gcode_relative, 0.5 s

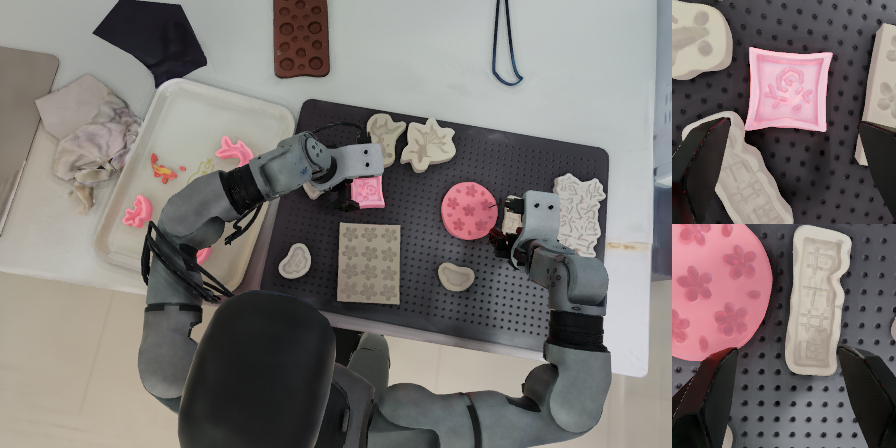R 303 -298 56, 42 3 -91, 5 -100 -1, 55. L 336 -20 55, 11 -47 -87, -96 -28 3, 74. Camera 107 -36 774, 21 4 -98, 21 -98 0

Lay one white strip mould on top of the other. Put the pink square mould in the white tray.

T1 G91 G1 X-0.8 Y-10.5 Z-1.4 A0.2 B0.6 C-2.2 S54.4
T2 G91 G1 X2.9 Y-9.4 Z-1.6 A-0.3 B-0.1 C-1.1 S74.6
